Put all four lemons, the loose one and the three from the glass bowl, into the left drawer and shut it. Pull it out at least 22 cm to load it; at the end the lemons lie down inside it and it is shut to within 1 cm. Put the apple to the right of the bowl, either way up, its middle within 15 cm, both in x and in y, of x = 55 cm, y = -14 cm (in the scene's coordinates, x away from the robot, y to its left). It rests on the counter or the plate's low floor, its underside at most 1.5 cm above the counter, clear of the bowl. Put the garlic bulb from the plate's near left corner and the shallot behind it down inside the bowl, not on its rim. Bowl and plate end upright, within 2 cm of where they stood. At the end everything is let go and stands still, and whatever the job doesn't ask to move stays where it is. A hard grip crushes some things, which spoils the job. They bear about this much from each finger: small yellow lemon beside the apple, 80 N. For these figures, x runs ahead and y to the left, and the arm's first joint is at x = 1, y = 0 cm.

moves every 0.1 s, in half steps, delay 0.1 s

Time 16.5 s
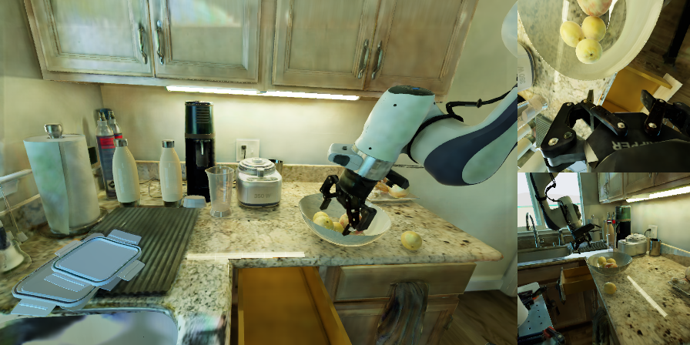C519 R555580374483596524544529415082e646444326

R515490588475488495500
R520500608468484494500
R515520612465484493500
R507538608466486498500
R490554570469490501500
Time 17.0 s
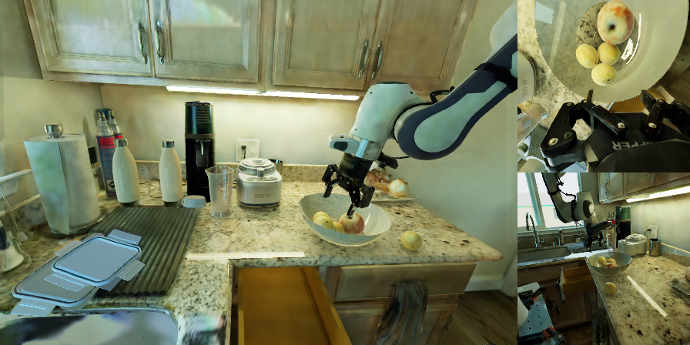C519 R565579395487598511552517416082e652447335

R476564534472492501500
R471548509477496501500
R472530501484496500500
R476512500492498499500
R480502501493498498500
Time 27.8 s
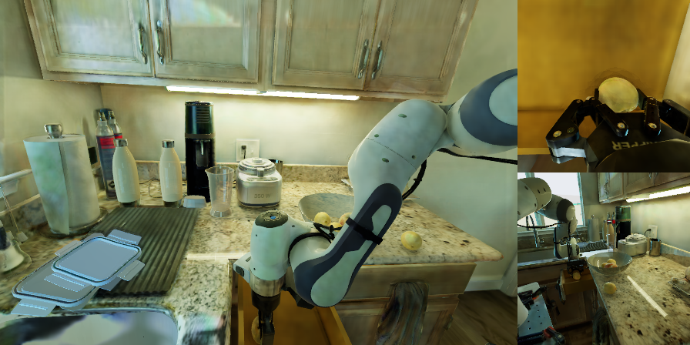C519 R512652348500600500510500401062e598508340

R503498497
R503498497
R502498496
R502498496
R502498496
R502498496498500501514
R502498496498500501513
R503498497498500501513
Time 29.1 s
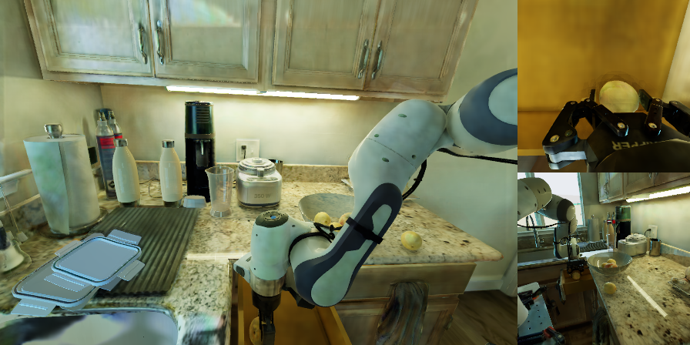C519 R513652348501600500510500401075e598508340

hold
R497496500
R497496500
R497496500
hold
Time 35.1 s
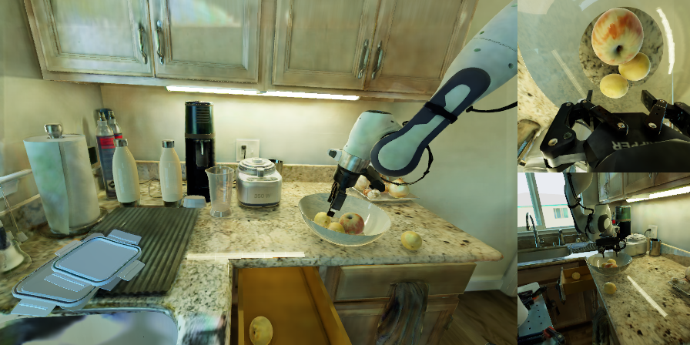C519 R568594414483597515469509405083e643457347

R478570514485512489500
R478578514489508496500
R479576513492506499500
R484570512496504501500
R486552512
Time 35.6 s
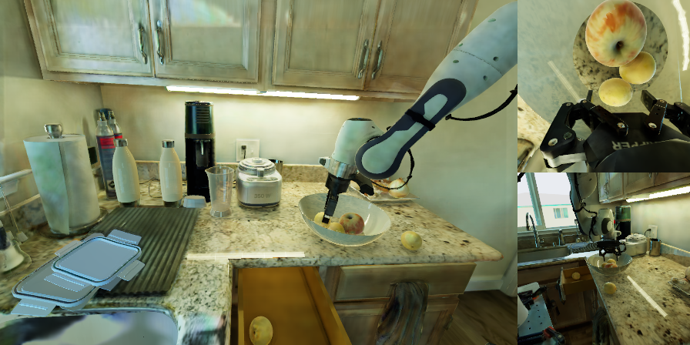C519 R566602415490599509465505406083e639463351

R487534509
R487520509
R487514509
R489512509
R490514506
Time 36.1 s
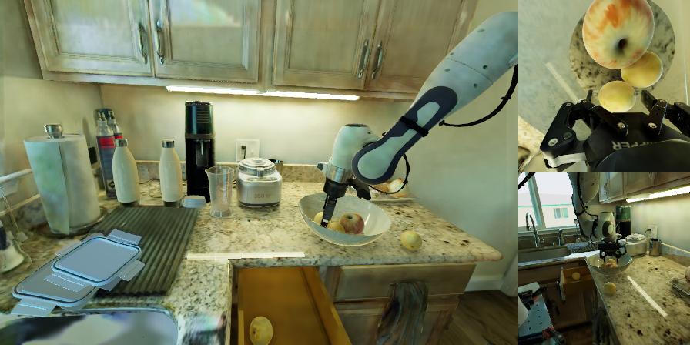C519 R566606416490599508464504407083e637466353

R491514505
R493512504
R495508504
R497504503
hold
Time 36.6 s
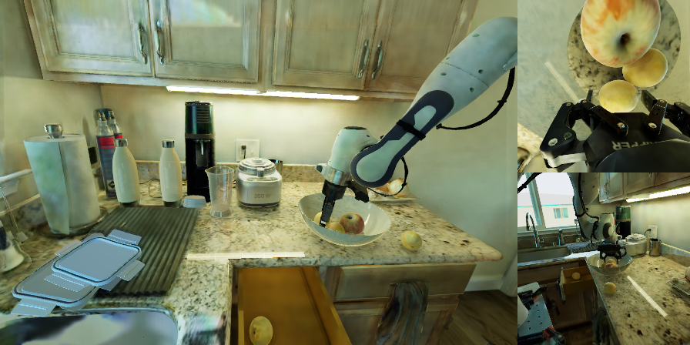C519 R564608416489599509464504407083e637467354

hold
R502496499
R502496499
R502496499
R502496499
R502496499
R502498499
R503498497
R503498497499500498460
R503498497499500498460
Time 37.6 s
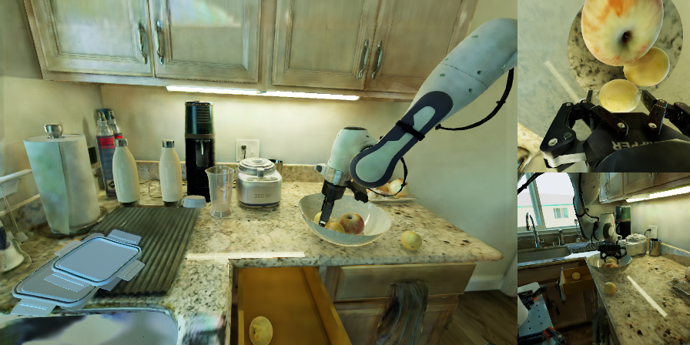C519 R564608417489599509464504407081e637468354

R503498497499500498460
R503498497499500498460
R503498497499500498460
R503500497499500498460
R503500497499500498460
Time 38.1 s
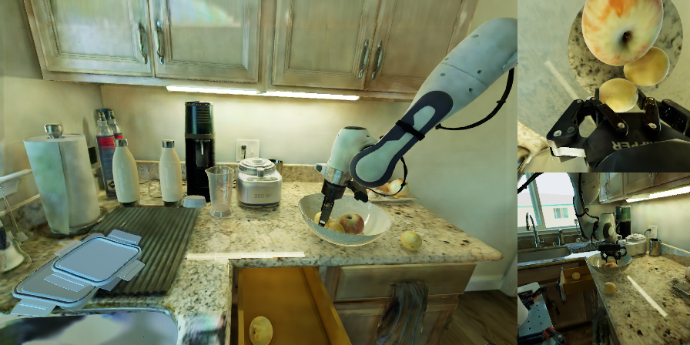C519 R564608417489599509464504407061e637467354

R503500497
R503500497
R503500497
hold
hold
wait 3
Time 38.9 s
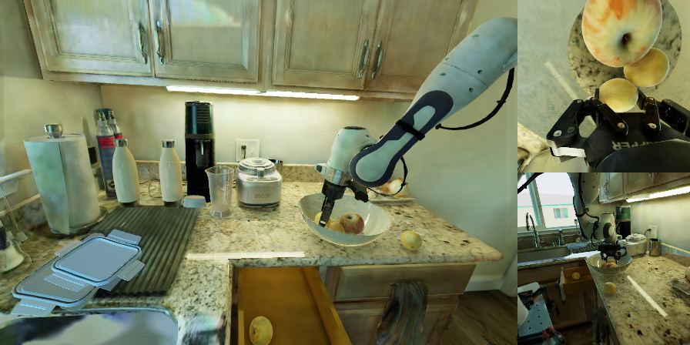C519 R564608417489599509464504407061e637467354

R500478497
R503456495
R505418493500498500490
R505386490498494501490
R493366456498490501490
R484360424499486498490
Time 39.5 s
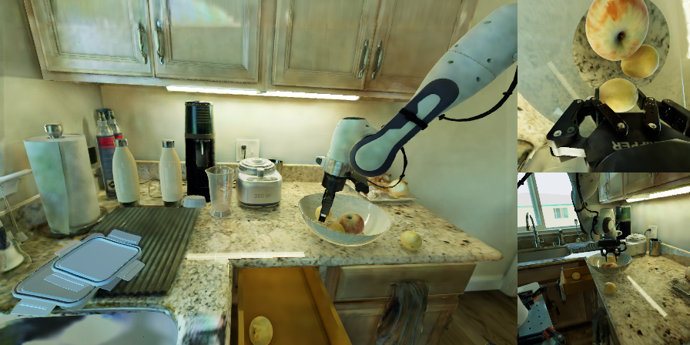C519 R564599416490599508464504407061e638463350

R470380383497480497490
R459402355499476496490
R455426342499474496490
R453442339499474496490
R451456341497478497490
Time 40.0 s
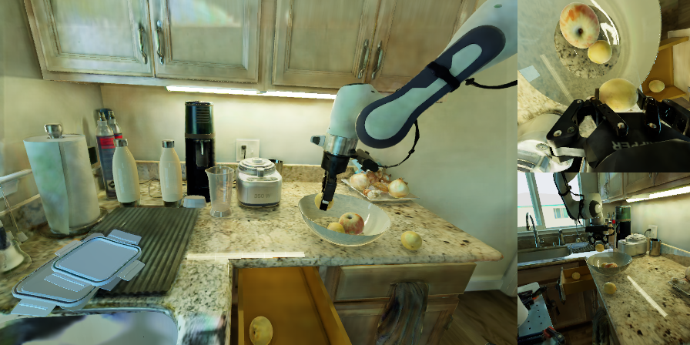C519 R555579395493600505475503403061e641450336

R448464343497480497490
R447490348499480498490
R445512352500480497490
R451556368497480497490
R455592388499478496490
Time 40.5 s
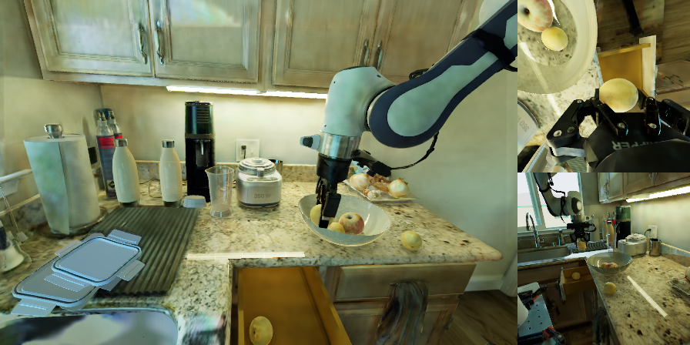C519 R544577365496600502490502401061e638447326

R463632421497476497490
R464662447496478498490
R466682474494480502490
R465690491493482504490
R470682502494486505490
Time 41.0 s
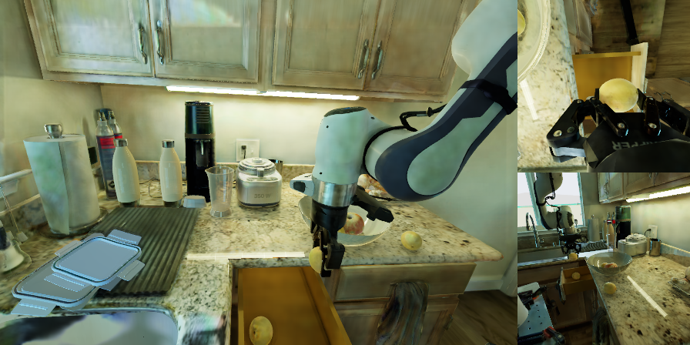C519 R543602349503600501506501400061e626457333

R477672507495492507490
R484662509498496510490
R491654508499498508490
R495648507501500510490
R497646505499500508490
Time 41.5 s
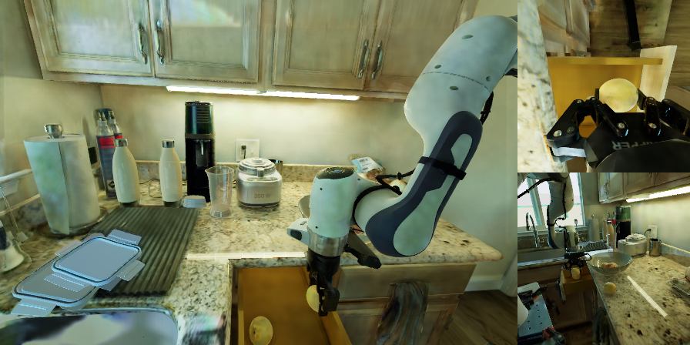C519 R546628350504600500510499400061e615472341

R494628505501500510490
R491612505499500508490
R486590505501500510490
R483574504501500510490
R481550503501500510490
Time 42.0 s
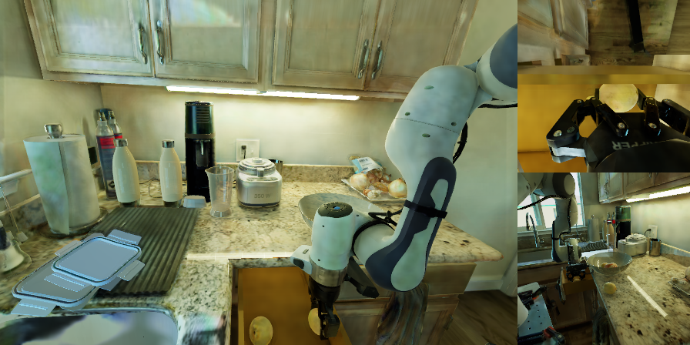C519 R550647351504600499510499400061e607486344

R483532502499498508490
R482520500501498507490
R483514502501498507490
R483512502501500507490
R484512500501500507490
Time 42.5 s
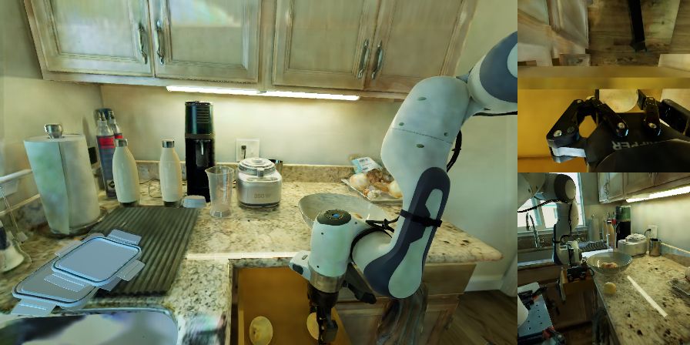C519 R549651351503600500510499400061e606490344

R486512499501500507490
R490510498
R495506497
R497502500
hold
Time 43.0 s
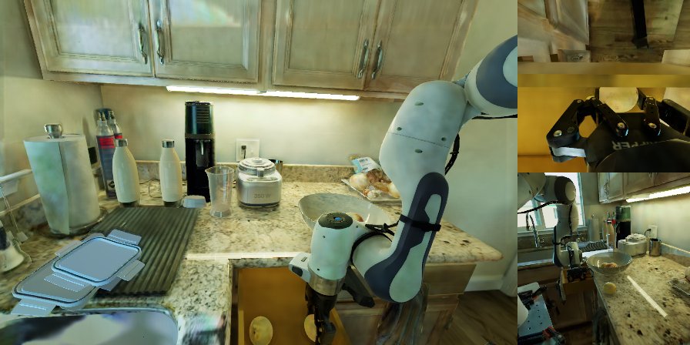C519 R548653351500600500510500400061e605492344

R498496501
hold
hold
hold
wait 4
R503498500500500500514
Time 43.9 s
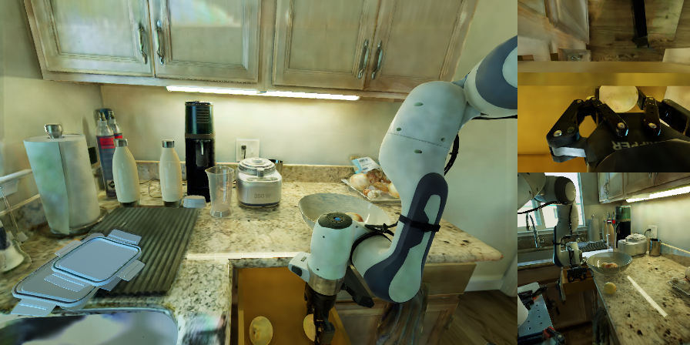C519 R547653351500600500510500400061e605492344

R503498500500500500513
R503498500500500500513
R503498500500500500508
hold
hold
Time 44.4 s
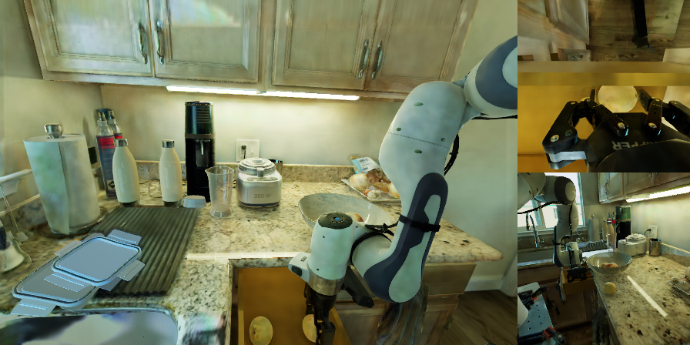C519 R547653351500600500510500400074e605492344

hold
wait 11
R494480500
R490458498
R482424497
R478396493
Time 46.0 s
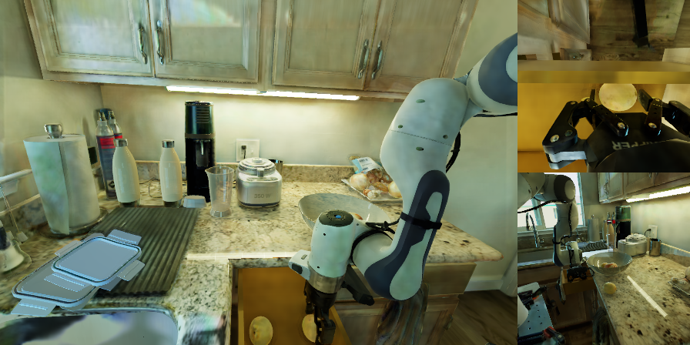C519 R546650351499600501510501401074e606489343

R478376490
R482364492498500494500
R486362491496500493500
R489362491496498493500
R495362491495496494500
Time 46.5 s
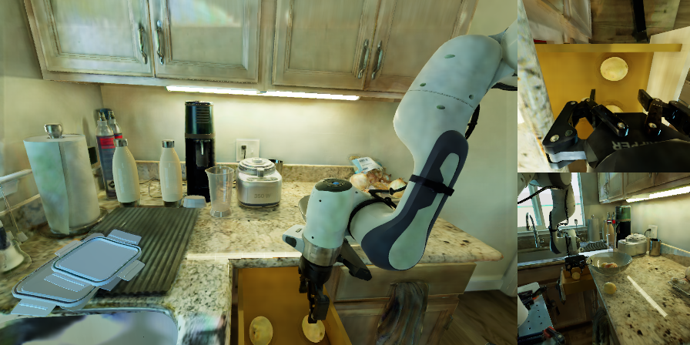C519 R539629351497600502508502400074e612475341

R498360491493494495500
R509348498490490498500
R518336503489488502500
R535330525486488505500
R551332543486486505500
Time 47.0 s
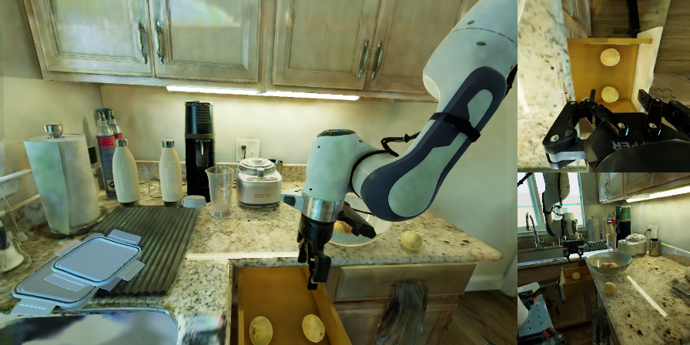C519 R536603351495600499509499400074e625460337

R573360574484486506500
R588388595485484508500
R597434612485484508500
R600470620484484509500
R594502620484484509500
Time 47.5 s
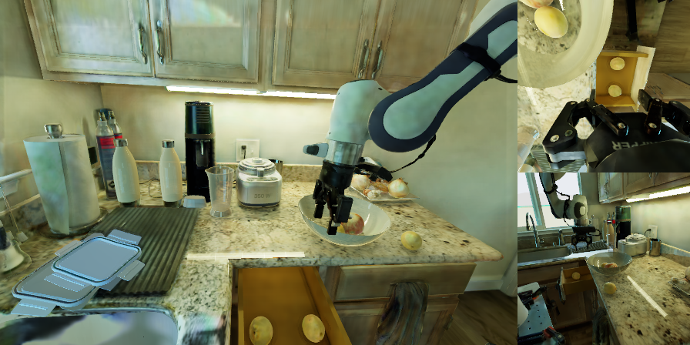C519 R552580373491599492514494401074e643448333

R585522619482484510500
R576536617481484514500
R566544618478484517500
R548550610479486516500
R534554603481488514500
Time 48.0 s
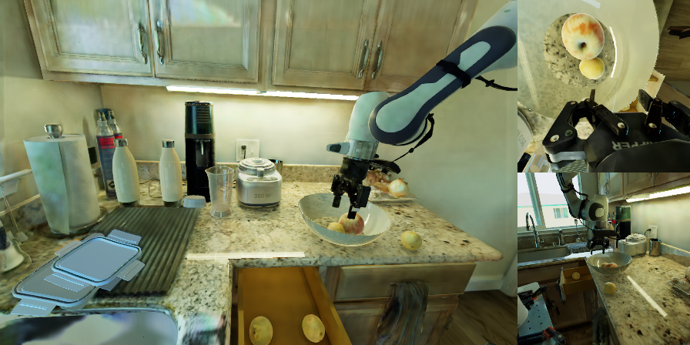C519 R571585394488599487520490402074e651450340

R511554573483490514500
R492554549486490512500
R481536527488490511500
R475520517491490508500
R475506514494492508500
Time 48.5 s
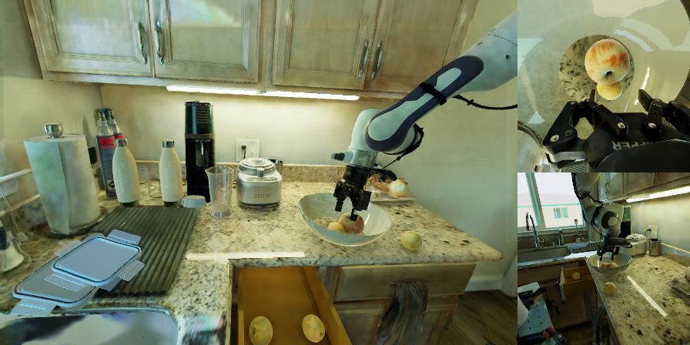C519 R578594404484597481521485404074e655458351

R479500513495492507500
R481498511497492505500
R481498509495492504500
R482498507495494504500
R484500503495496504500
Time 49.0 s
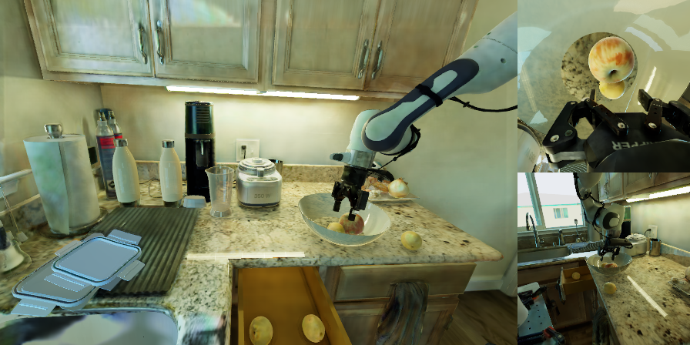C519 R576594406484597480524484404074e655459353

R489502499
R493502498
R497500497
R500496497
R502496496
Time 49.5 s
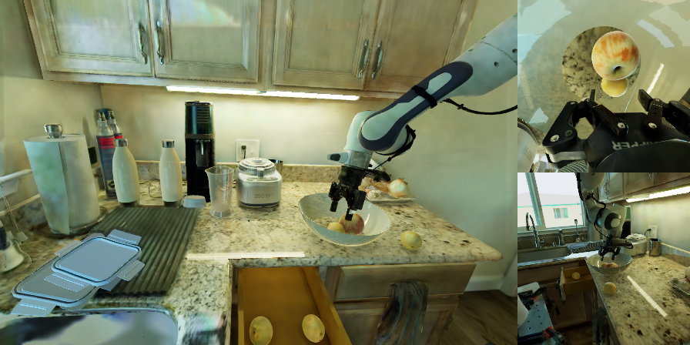C519 R574595406482596479526483405074e655461354

R503496497
R503496497
R504496499
R504496499
R504496499
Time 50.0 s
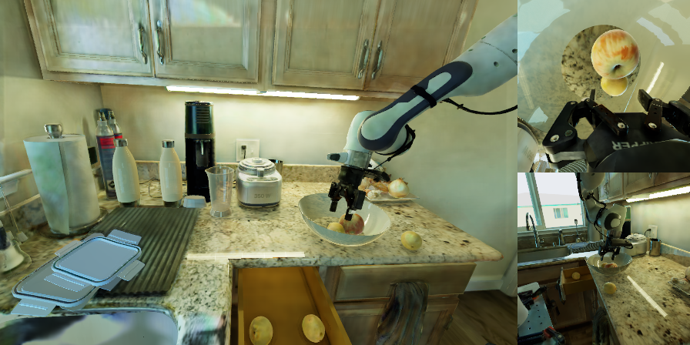C519 R574595406482596478525483405074e654461355

R504496499
R503512497
R500528494
R498548491
R494564490
R489576491
R486580493
R485576495
R485570498
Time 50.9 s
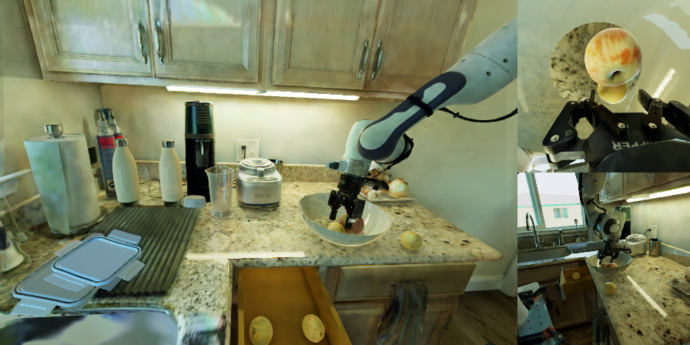C519 R574603403482595476526481405074e653464357

R487552503507502499500
R489536509507502499500
R491524511506502498500
R492520512506502498500
R492518512506502498500
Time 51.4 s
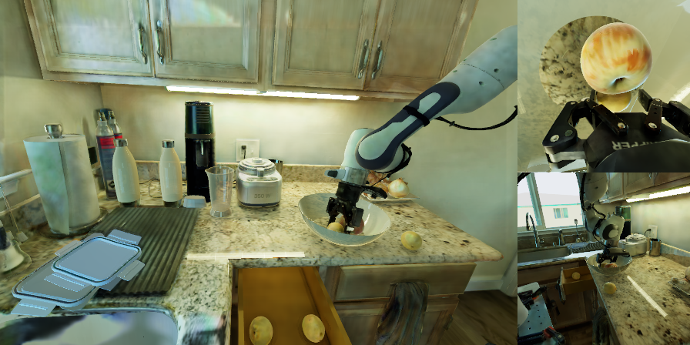C519 R573608401482595476526481405074e652468360

R492518512506502498500
R491518511504504499500
R492514507
R495510504
R498504504
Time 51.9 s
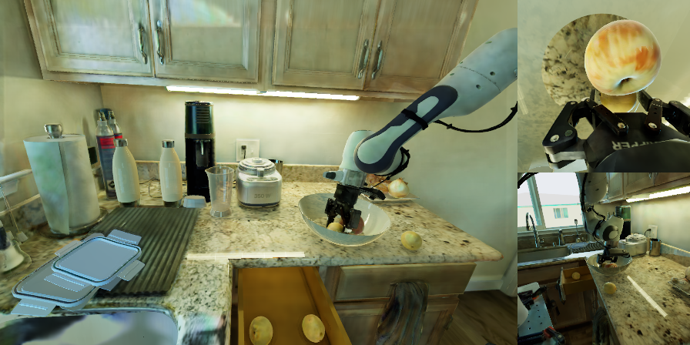C519 R572610402483596478526483405074e651469360

hold
R501496502
R502496499
R502496499
R503496497
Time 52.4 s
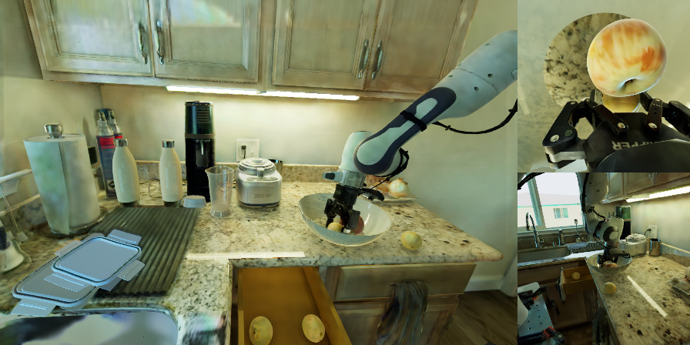C519 R572611403482596478525483405074e650469361

R503496497
R503496497
R503496497
R503496497
R503496497500500500460
R503496497500500500460
R503496497500500500460
R502498496500500500460
R503500495500500500460
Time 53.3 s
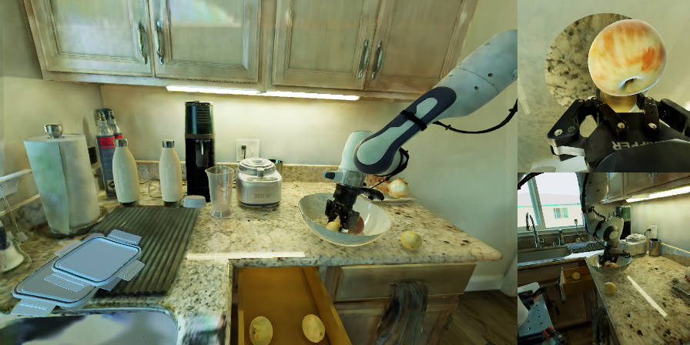C519 R572610403482596479525483405058e650469361

R503500495500500500460
R503500495500500500460
R502500496
R502500496
hold
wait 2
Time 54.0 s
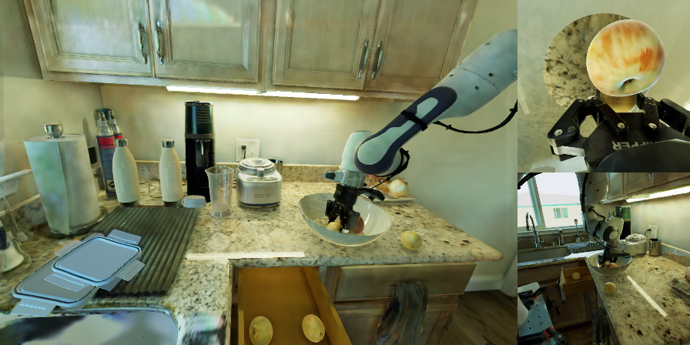C519 R572610403482596479525483405058e651469360

hold
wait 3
R502478506
R506458510
R508420512500510497490
R511388512499522496490
